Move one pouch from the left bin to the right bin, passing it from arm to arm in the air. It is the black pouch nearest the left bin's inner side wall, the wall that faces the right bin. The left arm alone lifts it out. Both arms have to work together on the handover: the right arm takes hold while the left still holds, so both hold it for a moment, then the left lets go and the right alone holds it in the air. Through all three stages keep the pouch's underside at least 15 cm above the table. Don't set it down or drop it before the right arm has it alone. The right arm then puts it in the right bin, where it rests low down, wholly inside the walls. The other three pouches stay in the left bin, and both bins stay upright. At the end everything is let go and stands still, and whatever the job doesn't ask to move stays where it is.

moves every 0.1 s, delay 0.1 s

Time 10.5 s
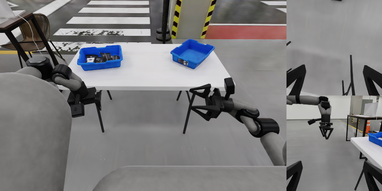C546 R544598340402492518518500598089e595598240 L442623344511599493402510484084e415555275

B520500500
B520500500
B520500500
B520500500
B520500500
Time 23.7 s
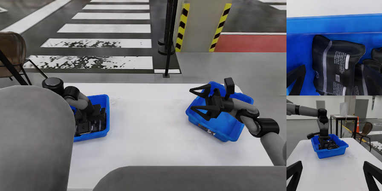C546 R544598340402492518518500598089e595598240 L443646340511599493402510485084e419570273

L499502498
L497498501
L496498502
L497498501
L498499500
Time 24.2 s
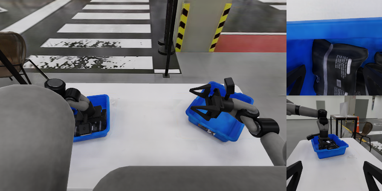C546 R544598340402492518518500598089e595598240 L443647340511599493402510485084e419569273

hold
hold
hold
L501505501500500501500
L502509501
L504511501
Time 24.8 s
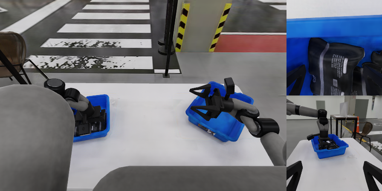C546 R544598340402492518518500598089e595598240 L442648340509599493401508485084e420570273

L506508501
L503508500e503499504
L502507500e502497504
L501507499
L501507500
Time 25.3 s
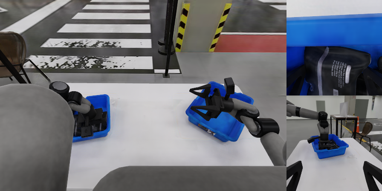C546 R544598340402492518518500598089e595598240 L443652340510599493402509484084e421571274

L503506500
L503503500499500499492
L502501500499500499492
L502500499500500500485
L502500499500500500485
